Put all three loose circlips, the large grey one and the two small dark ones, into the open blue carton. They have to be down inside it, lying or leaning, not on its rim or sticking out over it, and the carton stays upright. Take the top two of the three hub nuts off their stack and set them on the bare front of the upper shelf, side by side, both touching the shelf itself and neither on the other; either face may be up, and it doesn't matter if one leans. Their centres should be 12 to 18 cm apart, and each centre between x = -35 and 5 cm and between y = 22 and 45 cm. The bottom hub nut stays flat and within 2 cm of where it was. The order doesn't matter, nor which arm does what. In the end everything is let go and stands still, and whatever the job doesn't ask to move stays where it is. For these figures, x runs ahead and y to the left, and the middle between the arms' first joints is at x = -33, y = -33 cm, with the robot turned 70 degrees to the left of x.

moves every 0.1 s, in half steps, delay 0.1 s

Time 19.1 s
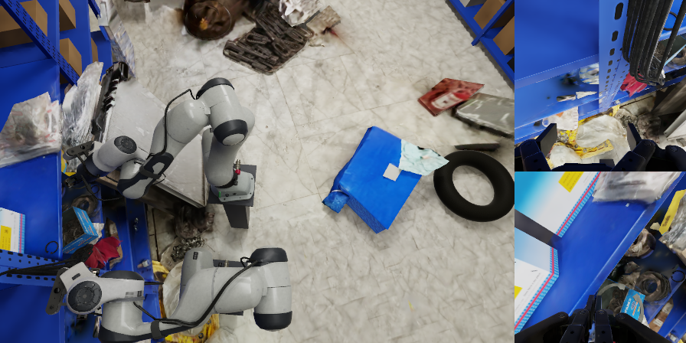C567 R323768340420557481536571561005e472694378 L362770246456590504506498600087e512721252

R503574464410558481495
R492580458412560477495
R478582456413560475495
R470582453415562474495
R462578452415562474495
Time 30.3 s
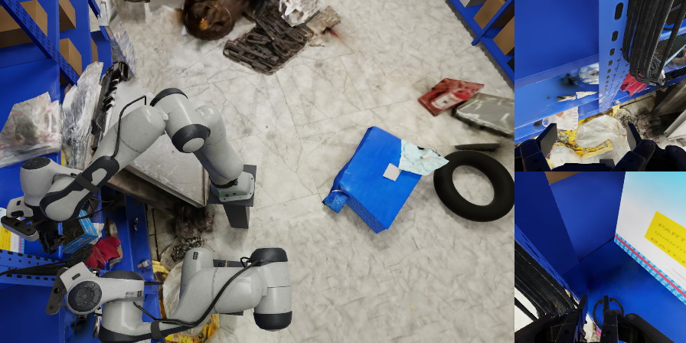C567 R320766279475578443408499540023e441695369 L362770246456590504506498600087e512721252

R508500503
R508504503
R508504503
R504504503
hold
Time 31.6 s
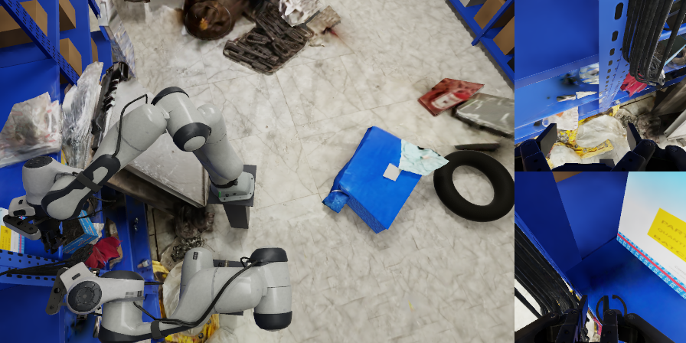C567 R322767280476578442408500539023e442695370 L362770246456590504506498600087e512721252

R486526496
R484526496
R482526495
R483528493
R481526493
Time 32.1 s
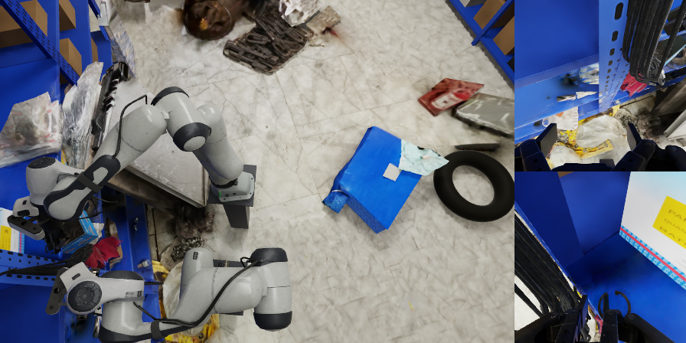C567 R323770280477578442408501539023e442695370 L362770246456590504506498600087e512721252

R481522493
R479516491
R479514491
R479512491
R479512491
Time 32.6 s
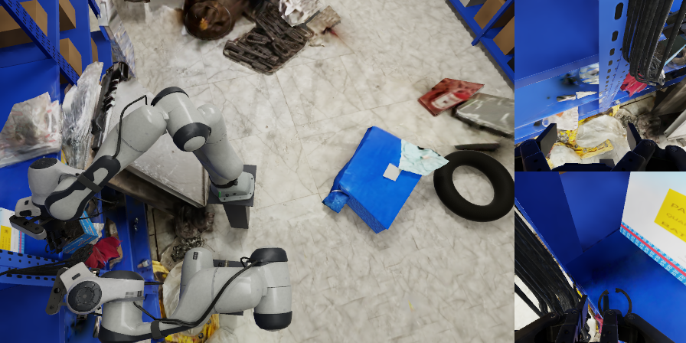C567 R323771280476578442408501539023e442695370 L362770246456590504506498600087e512721252

R481512491
R483508492
R489508494
R490508497
R492508499
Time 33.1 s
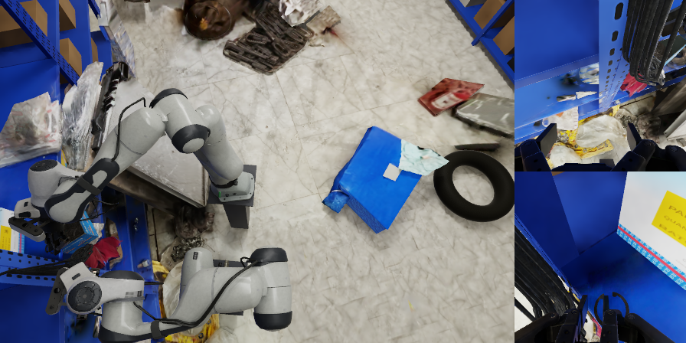C567 R321771279475577442408500540023e441695369 L362770246456590504506498600087e512721252

R496508499
R498508502
R500508502
R500508502
R500508502502500498478
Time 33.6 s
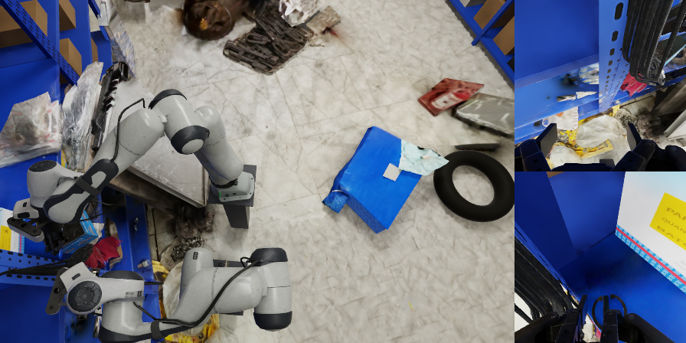C567 R320771279474577442408499540023e440695368 L362770246456590504506498600087e512721252

R500508500502500498478
R500508500502500498479
R500508502
R501496504
R503484505
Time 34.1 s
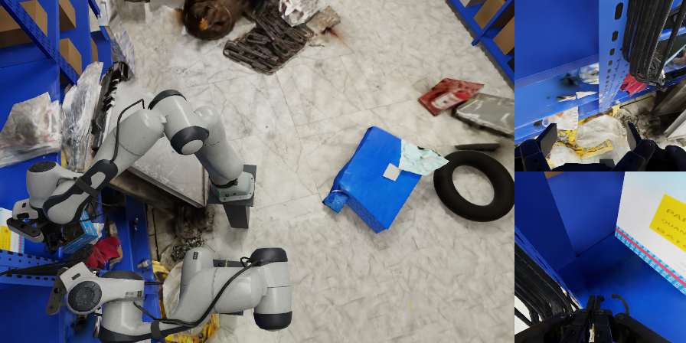C567 R320771279474577442408499540004e440695368 L362770246456590504506498600087e512721252

R503472505
R503462505
R503462505
R506464503
R508472503
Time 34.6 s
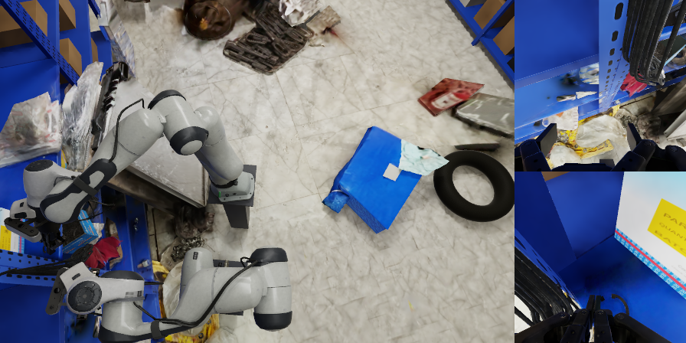C567 R319770279475578442408500539004e440695368 L362770246456590504506498600087e512721252

R507476505
R507476505
R507476505
R507478505
R510482503
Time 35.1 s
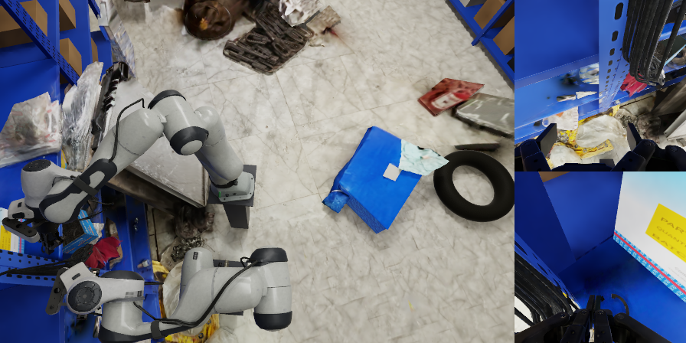C567 R319768278475578443408499540004e440695368 L362770246456590504506498600087e512721252

R511486506
R511490506
R511494506
R510500503
R508504503
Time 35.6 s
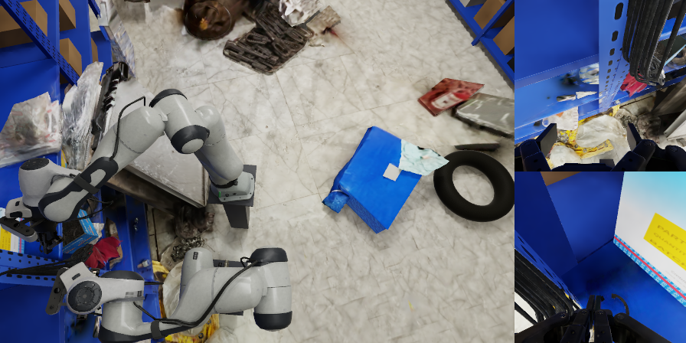C567 R320766279475578443408500540004e441695369 L362770246456590504506498600087e512721252

R506508503
R502506502
hold
hold
hold
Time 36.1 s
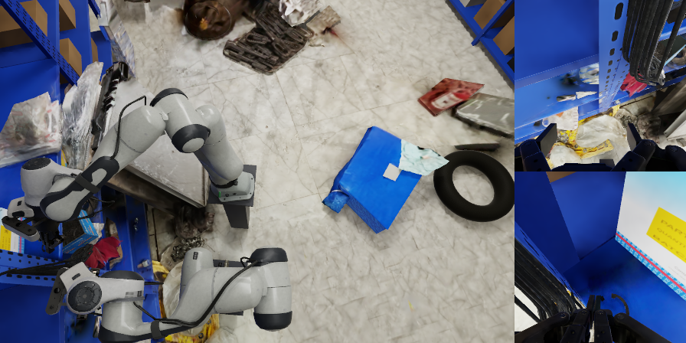C567 R321767279475578443408500540004e441695369 L362770246456590504506498600087e512721252

hold
hold
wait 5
R505492507499514494497
R512484516498528488497
R522470531494552475497
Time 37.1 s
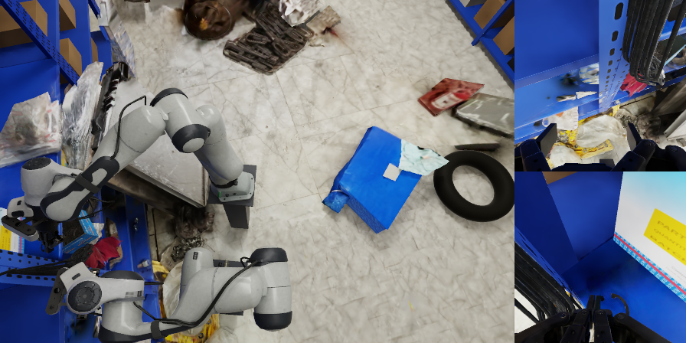C567 R320766280474579444410501544004e443695371 L362770246456590504506498600087e512721252

R534460543491570466497
R541458552485584462497
R544460557481592461497
R544474557477594462497
R540486556473596462497
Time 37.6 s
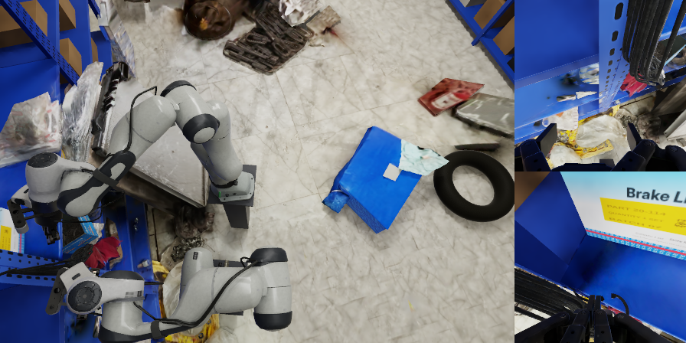C567 R325759288465582454447523581004e450693377 L362770246456590504506498600087e512721252

R535502553469596465497
R531514553466596467497
R527528554462594468497
R523536554460594472497
R518546557453594475497
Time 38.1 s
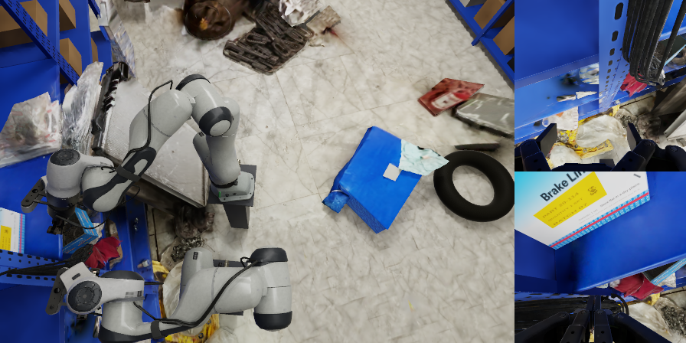C567 R331760296456580460508548587004e461693382 L362770246456590504506498600087e512721252

R516554559451594477497
R511566562444590480497
R507574564440588483497
R501582567435588489497
R494590568433588490497
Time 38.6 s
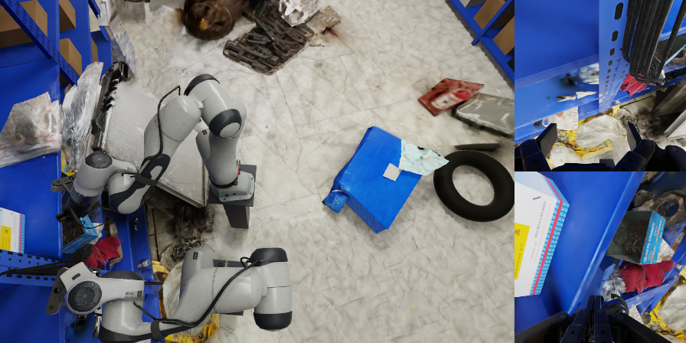C567 R331772305441572463554569548004e465693381 L362770246456590504506498600087e512721252

R484594566433588490497
R471600561433586488497
R457598546432584482497
R445598533430582478497
R432592525429580474497
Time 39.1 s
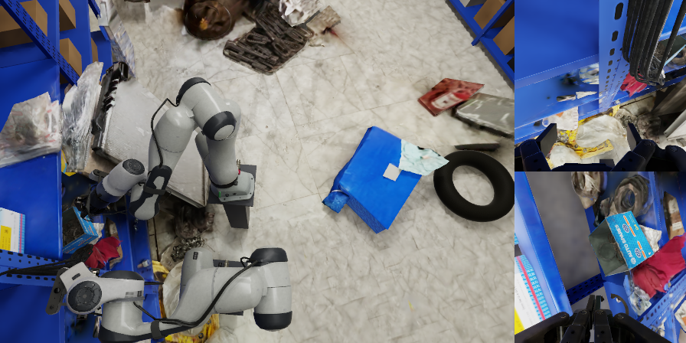C567 R330786316427561469567572483003e458693377 L362770246456590504506498600087e512721252

R422586521427580471497
R402582510429574474497
R383582501433570474497
R367586487452550483497
R353590479471532490497
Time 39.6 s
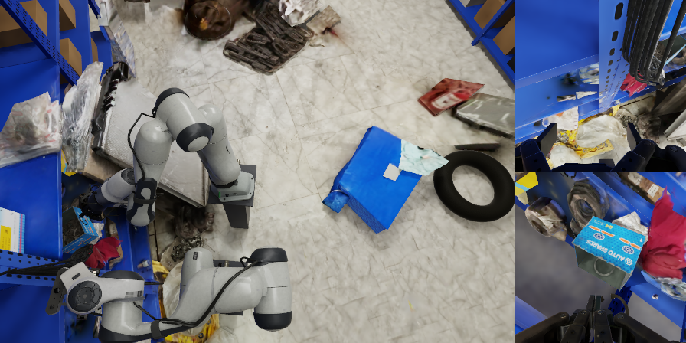C567 R319799318425561475557541429003e439696367 L362770246456590504506498600087e512721252

R354592475490514497497
R356592473502502500497
R367590471508496503497
R377586468509492507497
R393578471505494505497
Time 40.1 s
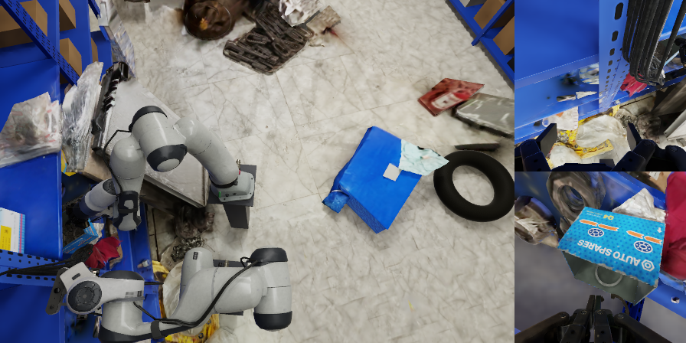C567 R299811313425561475557540428003e420705357 L362770246456590504506498600087e512721252

R404572476
R417560484
R427550488
R437544491
R441544491
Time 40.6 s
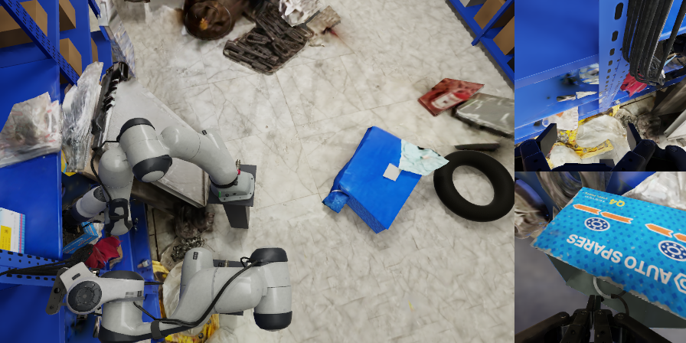C567 R287819309425560474558542430003e408714352 L362770246456590504506498600087e512721252

R446544494
R448544495
R458538498
R465534501
R473528502
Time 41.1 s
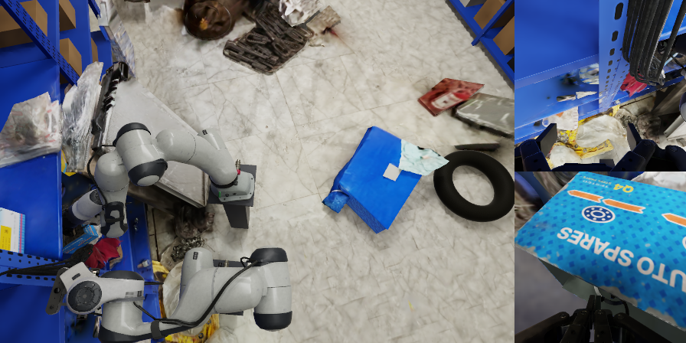C567 R282822307424560474557542430003e404719351 L362770246456590504506498600087e512721252

R479526505
R481524505
R483526506
R483522506
R488518502
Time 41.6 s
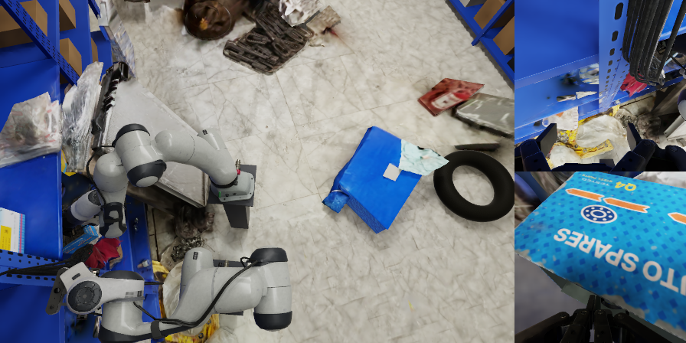C567 R281824308425561474557541429003e403720351 L362770246456590504506498600087e512721252

R492510501
R496504499
hold
R502494500
R504494501
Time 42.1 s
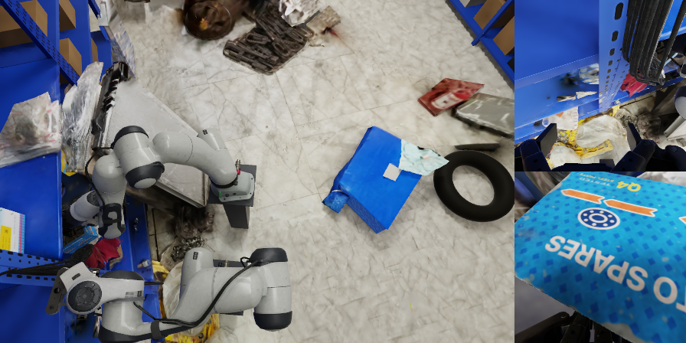C567 R279826308425561475557541429003e401722350 L362770246456590504506498600087e512721252

R506496501
R506496501
R506496501
R506496501
R506496501
R506496501
R506496501
R506496501
R506496501
R506496501
R506498503
R506500503
R504502503
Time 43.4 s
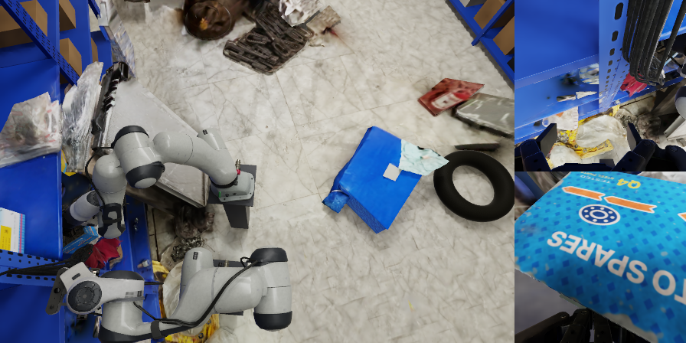C567 R279825308425561475557541429003e402722351 L362770246456590504506498600087e512721252

hold
hold
hold
hold
R498500502500500502519
R498500502500500502519
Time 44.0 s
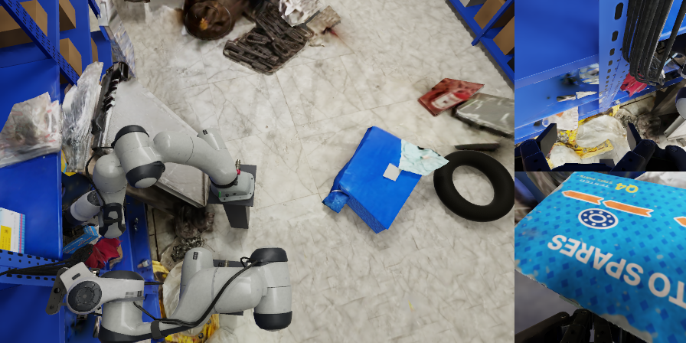C567 R280826308425561475557541429004e402721351 L362770246456590504506498600087e512721252

R508492503500500502519
R515486506500500502505
R527480508
R535474509
R541470510
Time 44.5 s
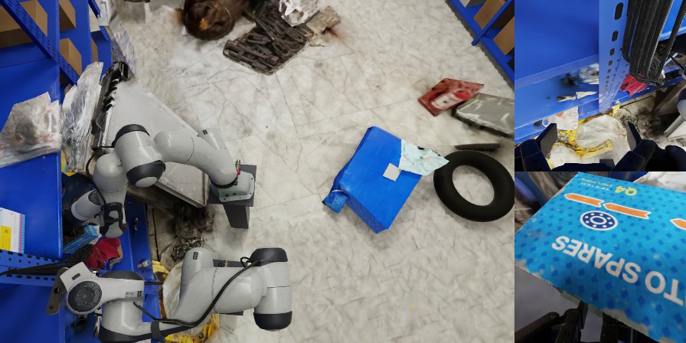C567 R282824308425560474557541429022e404719351 L362770246456590504506498600087e512721252

R543468512
R548462515
R556458518
R567452528496506497500
R576448535495510493500
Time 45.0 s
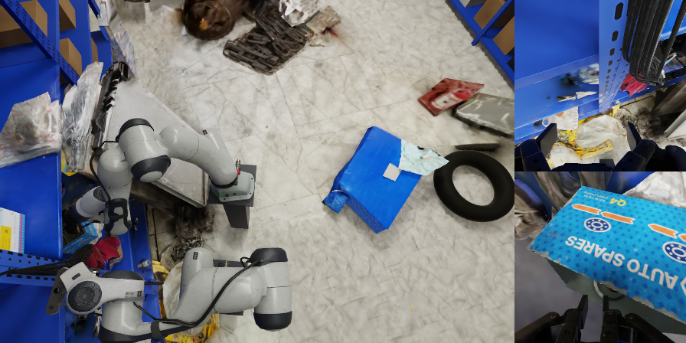C567 R290818310425560474558541429022e410712354 L362770246456590504506498600087e512721252

R586444547493512493500
R598444552493512491500
R606452564501506492500
R613458575511500493500
R602468575535480499500
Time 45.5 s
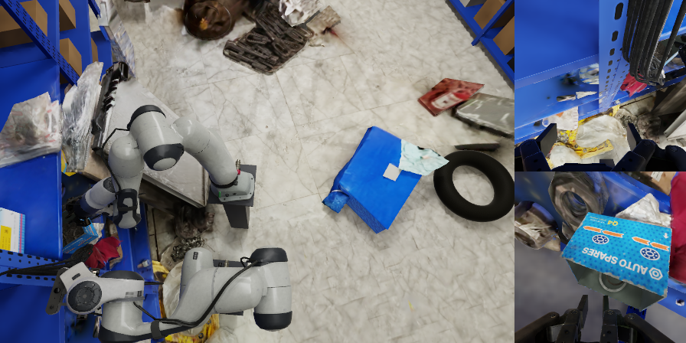C567 R305810319426562476555538426022e423703361 L362770246456590504506498600087e512721252

R590476578554462504500
R567482568568448508500
R550486560575440513500
R534490547579434515500
R525494538579432515500
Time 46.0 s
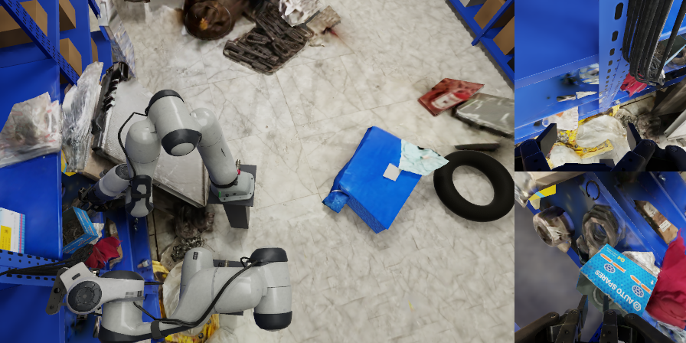C567 R318808332429568480570563467022e436696368 L362770246456590504506498600087e512721252

R516498533579432515500
R510498532579430515500
R506498531579430515500
R503498535578430517500
R501498535578430517500
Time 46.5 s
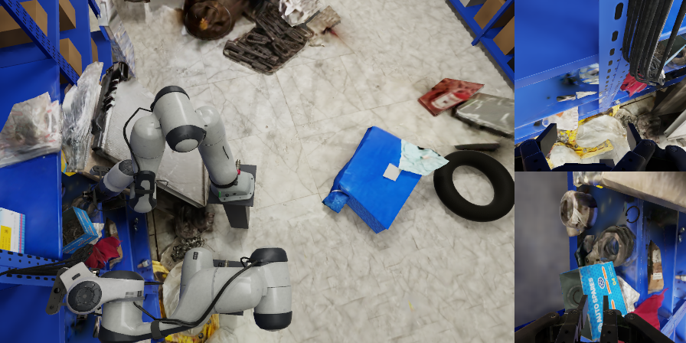C567 R321810337431571483563570534022e439695371 L362770246456590504506498600087e512721252

R499498534579430515500
R497500532579428515500
R496500528579428515500
R494502525577428513500
R494506525577428513500
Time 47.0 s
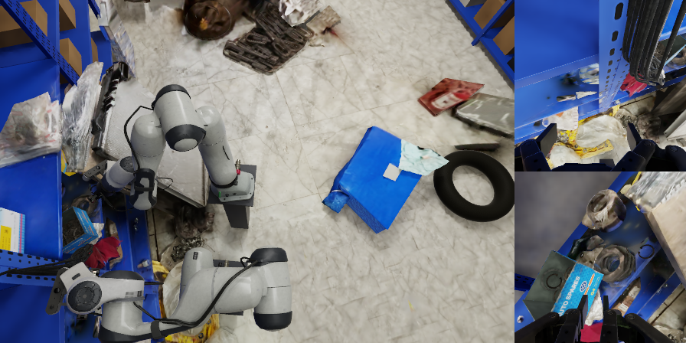C567 R322813343432572488529542586022e439695372 L362770246456590504506498600087e512721252

R492508525577426511500
R488512525577426511500
R484518526577426509500
R482524526576426507500
R476532527576426505500
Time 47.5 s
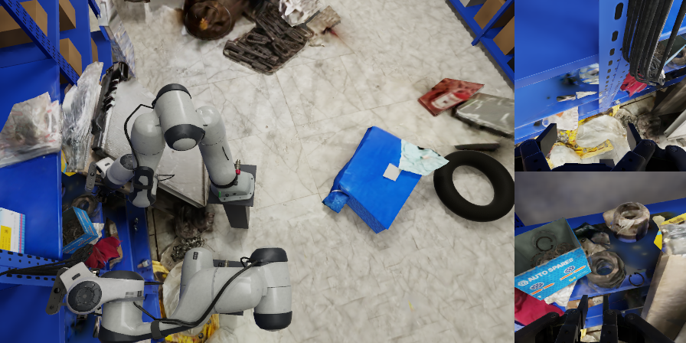C567 R323815348433573490480495598022e438695372 L362770246456590504506498600087e512721252

R469540530576426505500
R459552534576424503500
R448562539575424499500
R431578545574422492500
R418592549573420486500
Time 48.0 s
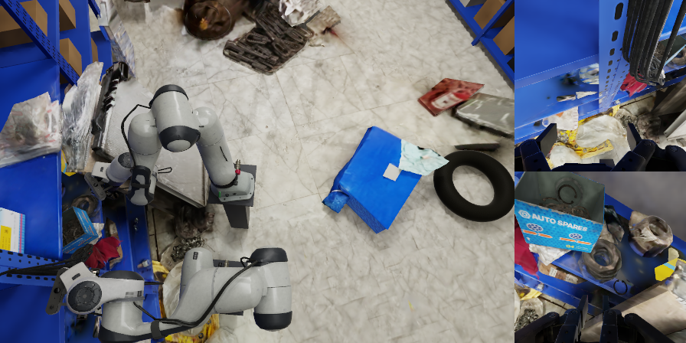C567 R322823354438578493438456565022e433697371 L362770246456590504506498600087e512721252

R403608555568422479500
R392620561562426475500
R386622560550436477500
R387618558539444479500
R397606544526454486500
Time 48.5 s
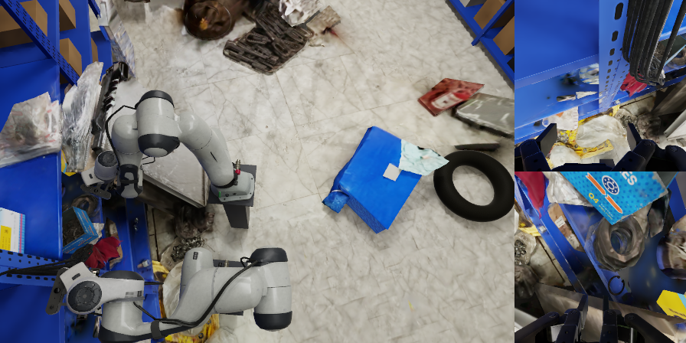C567 R311841365453588498412454514022e417704371 L362770246456590504506498600087e512721252

R407594529518462488500
R423574515509470493500
R436558507505476495500
R449538501502484498500
R462522497502490500500
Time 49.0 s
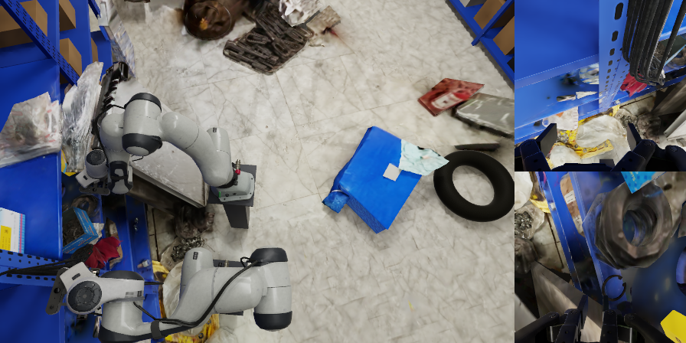C567 R301853370459591498409459496022e404713376 L362770246456590504506498600087e512721252

R468514495502492500500
R475510492500494500500
R477510493
R477510493
R478512497
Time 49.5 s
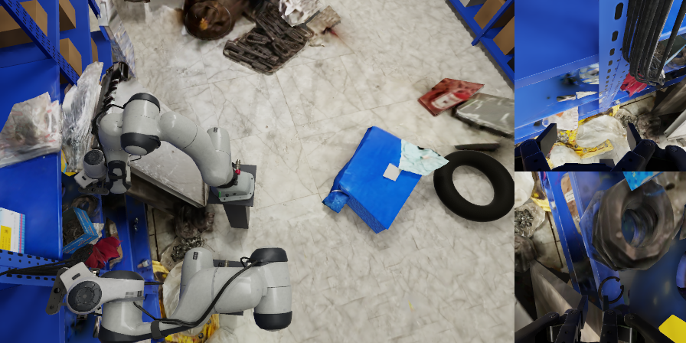C567 R300853369460591497409460494022e402714377 L362770246456590504506498600087e512721252

R484512500
R490510503
R496506501
hold
R502496498
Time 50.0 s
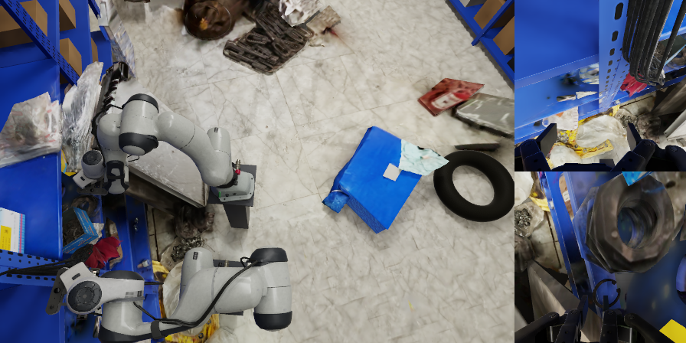C567 R297856370460591497409460493022e400716378 L362770246456590504506498600087e512721252

R502494498
R504494499
R504494501
R504494501
R504494501
R504494501
R504494501
R504494501
R504494501
R504496501
R506496501
R506498501
R506500501
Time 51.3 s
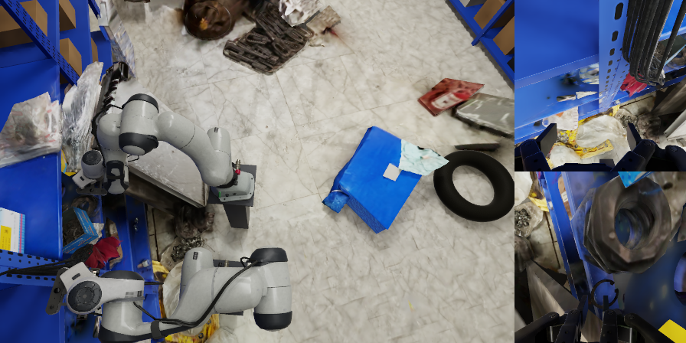C567 R297855369459591496409459493022e400716378 L362770246456590504506498600087e512721252

R504500501
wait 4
R494508499
R488516498
R488524498
R486530498
R486536498
R486538498
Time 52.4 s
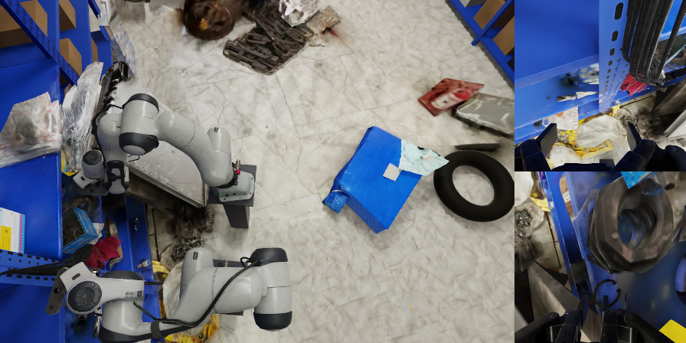C567 R298855369460592497409460493022e400716378 L362770246456590504506498600087e512721252

R484540498
R482540499
R480540499
R480536499
R478530499
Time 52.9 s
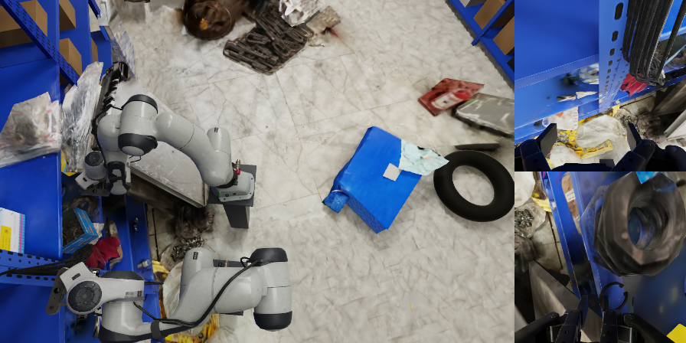C567 R299859369460592496409460493022e399718378 L362770246456590504506498600087e512721252

R476524499
R476522499
R476520499
R478520499
R484516498
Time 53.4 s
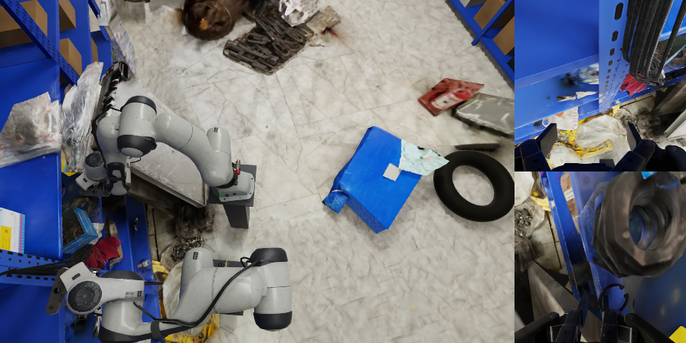C567 R297861369460591497409460492022e398719378 L362770246456590504506498600087e512721252

R490510499
R496510499
R500510500
R502510500
R502510500
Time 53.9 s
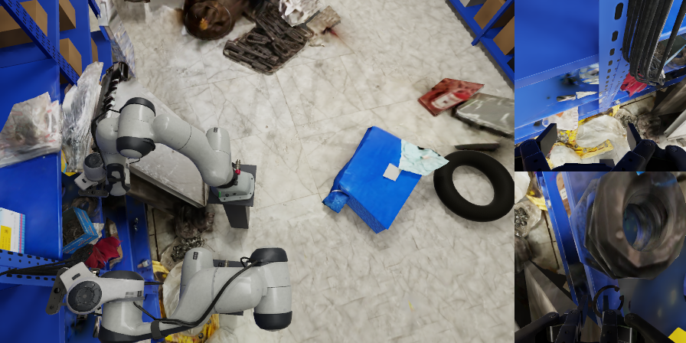C567 R296861369459591497409459493022e396720377 L362770246456590504506498600087e512721252

R502508500500500498478
R502508500500500498478
R504508501500500498480
R510512501500500498490
R512504502500500498490
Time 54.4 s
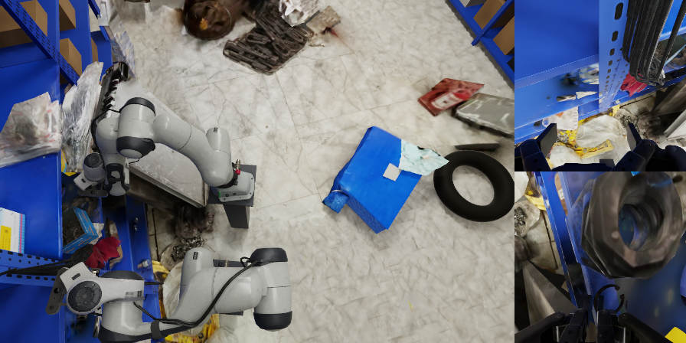C567 R295860369458591497410458492011e396720377 L362770246456590504506498600087e512721252

R514494500500500498490
R518480501
R522464501
R522464501
R520466501500502498493
R518466501500502498494
R518466501500502498494
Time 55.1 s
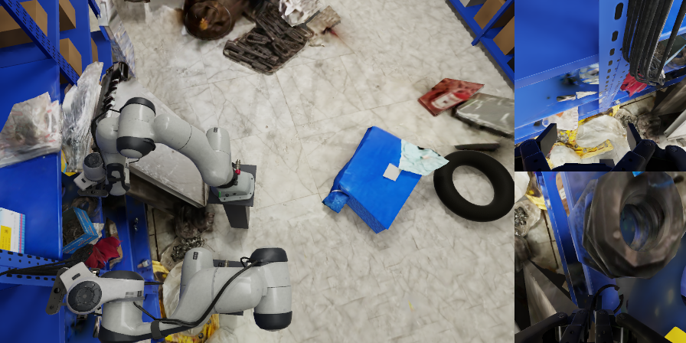C567 R295860369458591497409458492007e397720377 L362770246456590504506498600087e512721252

R518466501500500498494
R518466501
R518468501
R518472501
R516480500
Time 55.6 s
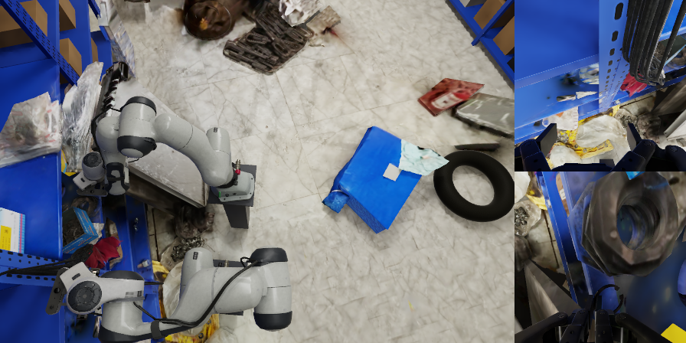C567 R296857369459591497409459492007e398718377 L362770246456590504506498600087e512721252

R512490498
R507498497
R498504498
R494506499
R492506501
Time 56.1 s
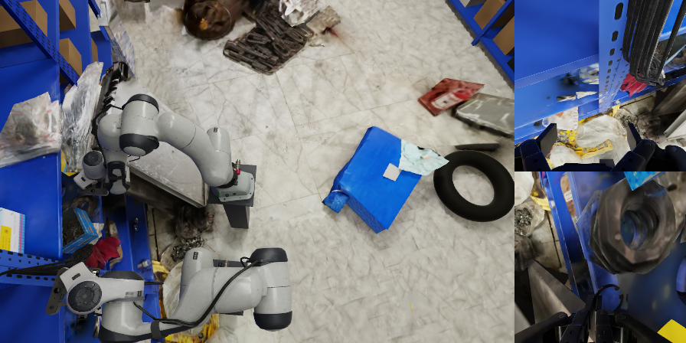C567 R299855369460591497409459492007e401716377 L362770246456590504506498600087e512721252

R492506503
R492506503
R492506501
R492506499
R492506497
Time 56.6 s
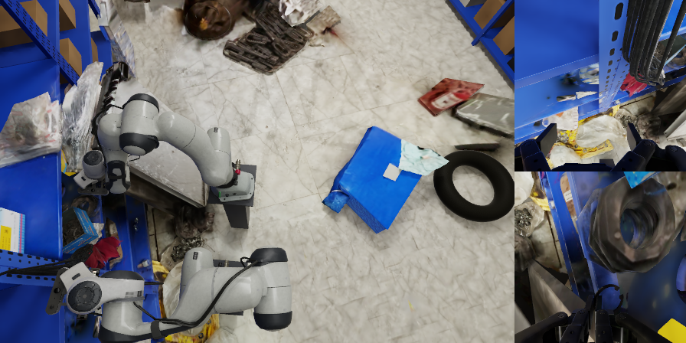C567 R299855369460591497409459492007e401716378 L362770246456590504506498600087e512721252

R492506497
R492506499
R492504499
R494504499
R496502499
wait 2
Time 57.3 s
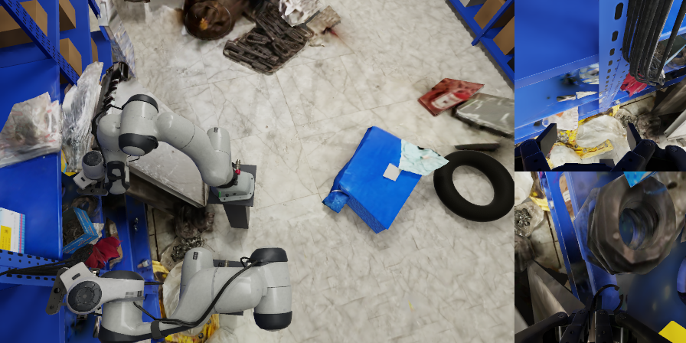C567 R297856369460591497409459492007e400716378 L362770246456590504506498600087e512721252

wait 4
R514490500
R526482500
R547466497498504500494
R565450495498506502494
R587422488489522505494
R600400482482536510494
